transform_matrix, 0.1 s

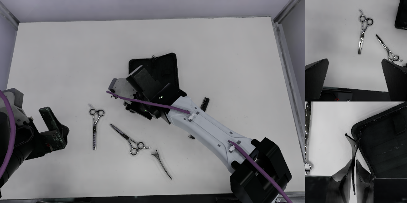R 335 39 62, 16 47 -87, 92 -38 -4, 5. L 234 268 235, 65 1 -76, 18 -97 14, 87. Camera 152 0 761, 29 0 -96, -2 -100 0
right matrix: 0.351 0.923 0.159 0.335 0.797 -0.383 0.466 0.039 0.491 -0.037 -0.870 0.062; gripper: 0.005
left matrix: 0.734 0.182 0.655 0.234 0.232 -0.973 0.010 0.268 0.639 0.145 -0.756 0.235; gripper: 0.087

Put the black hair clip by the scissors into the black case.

right matrix: 0.534 0.777 0.332 0.364 0.656 -0.629 0.418 0.031 0.534 -0.006 -0.846 0.074; gripper: 0.000
left matrix: 0.733 0.182 0.655 0.234 0.232 -0.973 0.010 0.268 0.639 0.145 -0.755 0.235
